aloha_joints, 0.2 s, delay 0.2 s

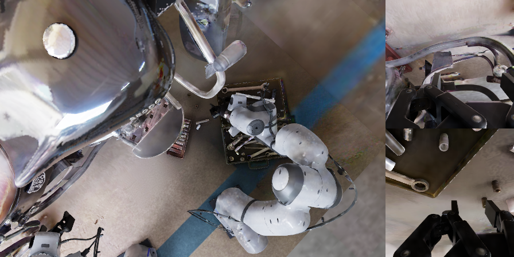R joints -90 29 48 -135 -125 190 67, 467 -441 71, 56 10 -82, -17 99 0, 47. L joints 4 -62 8 -160 3 126 6, 348 323 367, 47 1 -88, -2 100 0, 88. Camera 314 -201 1399, 8 -6 -100, -50 -87 1
[0.076, -1.089, 0.133, -2.793, 0.053, 2.194, 0.105, 1.00, -1.576, 0.499, 0.834, -2.359, -2.182, 3.321, 1.166, 0.53]

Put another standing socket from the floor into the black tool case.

[0.076, -1.089, 0.133, -2.793, 0.053, 2.194, 0.105, 1.00, -1.304, 0.639, 0.676, -2.175, -2.203, 3.434, 1.055, 0.53]
